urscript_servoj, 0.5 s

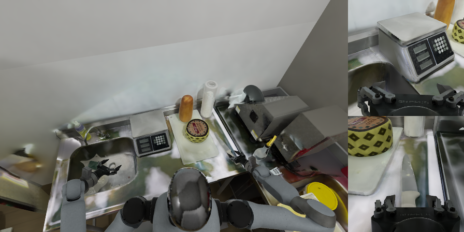R joints -143 2 67 103 72 5 -9, 477 -387 32, 77 36 -53, 43 -90 0, 62. L joints 142 -53 -113 -121 -53 34 53, 298 458 215, 75 -33 -57, -38 -92 2, 102. Camera -118 32 1232, 63 4 -78, 3 -100 -2
servoj([-2.4918, 0.0306, 1.1743, 1.8062, 1.2510, 0.0952, -0.1526]) # right
rq_move(99) # right
servoj([2.4810, -0.9280, -1.9733, -2.1191, -0.9301, 0.5983, 0.9175]) # left
rq_move(0) # left

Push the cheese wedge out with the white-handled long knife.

servoj([-2.5316, -0.0438, 1.1329, 1.7691, 1.2837, 0.1684, -0.1176]) # right
rq_move(205) # right
